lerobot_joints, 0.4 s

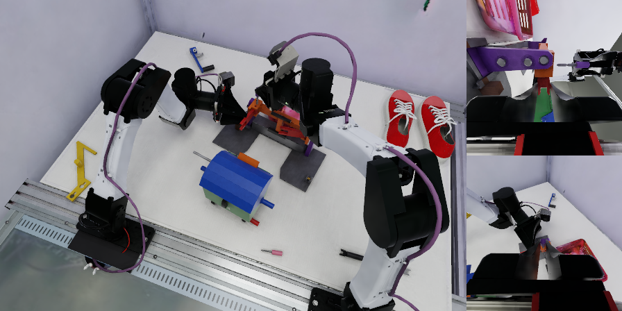R joints 33 107 76 17 -25 -6, 423 57 195, 49 84 -23, 86 -51 0, 12. L joints -5 133 61 75 77 -93, 393 91 99, 13 -99 1, 1 1 100, 27. Camera -153 -67 800, 50 17 -85, 33 -94 1
{"right_j1.pos": 33.1, "right_j2.pos": 107.5, "right_j3.pos": 75.6, "right_j4.pos": 17.3, "right_j5.pos": -25.1, "right_j6.pos": -6.4, "right_grip.pos": 14, "left_j1.pos": -5.5, "left_j2.pos": 133.2, "left_j3.pos": 61.3, "left_j4.pos": 74.6, "left_j5.pos": 76.5, "left_j6.pos": -93.3, "left_grip.pos": 31}

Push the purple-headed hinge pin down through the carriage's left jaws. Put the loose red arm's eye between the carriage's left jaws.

{"right_j1.pos": 33.4, "right_j2.pos": 108.2, "right_j3.pos": 75.6, "right_j4.pos": 18.1, "right_j5.pos": -24.4, "right_j6.pos": -6.0, "right_grip.pos": 0, "left_j1.pos": -5.5, "left_j2.pos": 133.2, "left_j3.pos": 61.3, "left_j4.pos": 74.6, "left_j5.pos": 76.5, "left_j6.pos": -93.3, "left_grip.pos": 0}
